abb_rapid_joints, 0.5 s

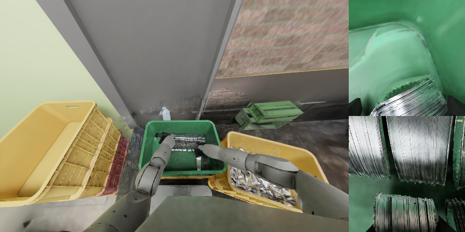R joints -36 -33 90 65 -104 -33 -35, 432 -177 283, 1 -1 -100, 11 -99 1, 41. L joints 21 -3 -16 -31 68 -24 -42, 600 203 292, 37 49 -79, 92 -30 24, 80. Torso joints -501. Base. Camera 160 62 1285, 60 0 -80, 0 -100 0
T_ROB_R: MoveAbsJ [-35.6,-32.5,89.8,64.8,-104.5,-33.0,-35.1], vmax, fine, tool0;
T_ROB_R: g_MoveTo 40.8;
T_ROB_L: MoveAbsJ [21.3,-3.0,-15.9,-31.2,68.0,-23.8,-42.2], vmax, fine, tool0;
T_ROB_L: g_MoveTo 79.5;
Set_torso [-501.4];
Set_base [0.0,0.0,0.0];

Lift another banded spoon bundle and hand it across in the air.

T_ROB_R: MoveAbsJ [-35.5,-32.5,89.8,64.8,-104.5,-33.0,-35.1], vmax, fine, tool0;
T_ROB_R: g_MoveTo 0.0;
T_ROB_L: MoveAbsJ [18.6,-2.4,-16.4,-36.0,67.4,-23.5,-43.6], vmax, fine, tool0;
T_ROB_L: g_MoveTo 80.3;
